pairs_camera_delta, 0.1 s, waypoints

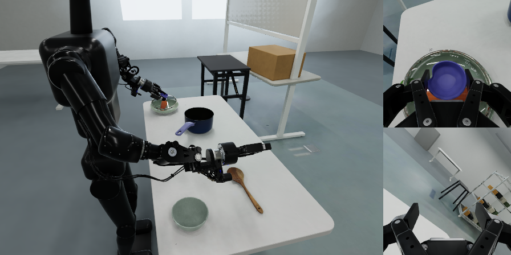R 253 73 765, 97 -10 23, 20 -23 -95, 88. L -179 -204 1441, 78 44 46, 5 68 -74, 60. Camera 657, 0 -86 -51

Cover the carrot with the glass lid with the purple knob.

L: position x=-1 y=+4 z=+1 rotation rx=-0.1 ry=+0.0 rz=+0.3 grip=-24
